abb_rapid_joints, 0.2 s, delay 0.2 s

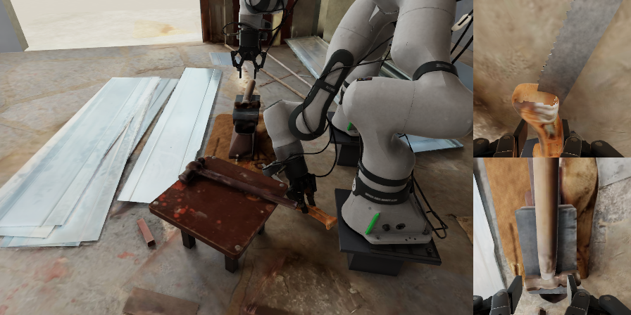R joints -9 -9 -5 -147 19 133 61, 419 -299 320, 0 25 -97, -100 -3 0, 54. L joints 79 -47 -138 -152 -58 133 33, 148 139 71, -41 38 -83, -56 -82 -10, 42. Camera 240 900 829, 15 -78 -60, -98 -18 -1
T_ROB_R: MoveAbsJ [-8.6,-8.7,-4.6,-147.2,18.6,133.4,61.3], vmax, fine, tool0;
T_ROB_R: g_MoveTo 54.4;
T_ROB_L: MoveAbsJ [78.5,-46.7,-138.2,-152.1,-58.4,132.7,32.6], vmax, fine, tool0;
T_ROB_L: g_MoveTo 41.8;

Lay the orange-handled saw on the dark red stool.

T_ROB_R: g_MoveTo 54.6;
T_ROB_L: MoveAbsJ [70.6,-38.8,-127.6,-154.6,-57.0,134.1,20.2], vmax, fine, tool0;
T_ROB_L: g_MoveTo 1.3;
